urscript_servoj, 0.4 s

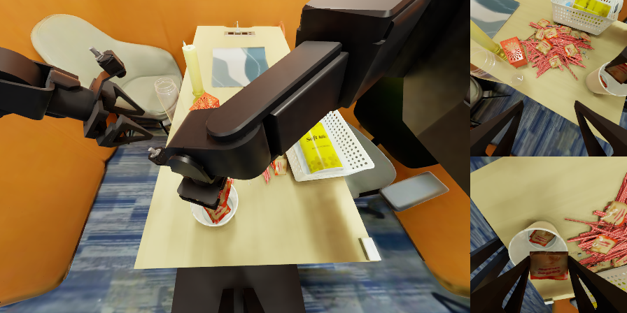R joints -89 -3 105 -126 -98 -56 68, 332 68 121, 1 2 -100, 95 -31 0, 59. L joints 67 -75 -73 119 82 -18 -50, 464 226 187, 29 -55 -79, -88 -47 1, 82. Torso joints 120. Base. Camera 221 24 443, 51 -2 -86, -2 -100 1
servoj([-1.5604, -0.0459, 1.8279, -2.1910, -1.7071, -0.9719, 1.1947]) # right
rq_move(106) # right
servoj([1.1740, -1.3043, -1.2797, 2.0821, 1.4320, -0.3150, -0.8752]) # left
rq_move(47) # left
set_torso([0.120])
set_base([0.000, 0.000, 0.0000])

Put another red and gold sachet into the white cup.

servoj([-1.5604, -0.0768, 1.8299, -2.2034, -1.7071, -0.9841, 1.1947]) # right
rq_move(113) # right
set_base([0.000, 0.000, 0.0006])
